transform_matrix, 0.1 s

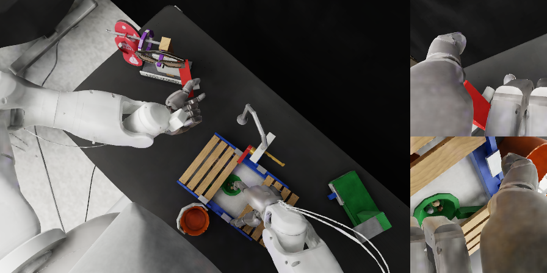R 321 -57 76, -41 8 -91, -78 -54 30, 90, tips -58 -49 198, -55 -154 197, -19 -80 96, 0 -82 92, 20 -87 81. L 483 248 170, 99 -12 0, -3 -30 -95, 65, tips -51 65 200, -50 140 200, -17 78 100, 1 80 93, 21 83 84. Camera 261 25 998, 15 14 -98, 68 -73 0
right matrix: 0.471 -0.782 -0.407 0.321 -0.836 -0.544 0.077 -0.057 -0.281 0.304 -0.910 0.076; gripper: 0.090; thumb: -0.058 -0.049 0.198; index: -0.055 -0.154 0.197; middle: -0.019 -0.080 0.096; ring: 0.000 -0.082 0.092; little: 0.020 -0.087 0.081
left matrix: -0.115 -0.035 0.993 0.483 -0.948 -0.296 -0.120 0.248 0.298 -0.955 0.001 0.170; gripper: 0.065; thumb: -0.051 0.065 0.200; index: -0.050 0.140 0.200; middle: -0.017 0.078 0.100; ring: 0.001 0.080 0.093; little: 0.021 0.083 0.084

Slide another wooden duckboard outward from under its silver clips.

right matrix: 0.472 -0.782 -0.407 0.320 -0.835 -0.544 0.077 -0.047 -0.282 0.304 -0.910 0.076; gripper: 0.093; index: -0.054 -0.153 0.197
left matrix: -0.116 -0.036 0.993 0.483 -0.947 -0.297 -0.121 0.248 0.299 -0.954 0.000 0.170; gripper: 0.067; index: -0.050 0.139 0.200
